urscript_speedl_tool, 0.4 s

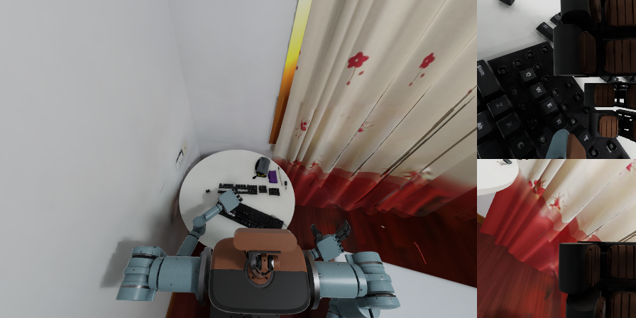R 488 1034 367, 1 62 78, -100 2 -1, 144, tips -79 -43 124, -125 -203 92, -100 -217 87, -14 -82 62, 6 -92 53. L -17 1129 553, -22 95 22, 49 -9 87, 16, tips -71 83 99, -70 111 106, -45 115 102, -12 82 61, 8 92 54. Camera 1176, 1 77 64, 100 -1 0

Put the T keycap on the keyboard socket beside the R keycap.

speedl(in_tool([0.000, 0.000, 0.000, 0.00, 0.00, 0.00]), a=5) # right
rq_move(2) # right
set_thumb([0.000, 0.000, 0.000]) # right
set_index([0.000, 0.000, 0.000]) # right
set_middle([0.000, 0.000, 0.000]) # right
set_ring([0.000, 0.000, 0.000]) # right
set_little([0.000, 0.000, 0.000]) # right
speedl(in_tool([-0.004, -0.002, 0.010, 0.00, 0.00, 0.01]), a=5) # left
rq_move(230) # left
set_thumb([0.000, 0.000, 0.000]) # left
set_index([0.000, 0.000, 0.000]) # left
set_middle([0.000, 0.000, 0.000]) # left
set_ring([0.000, 0.000, 0.000]) # left
set_little([0.000, 0.000, 0.000]) # left
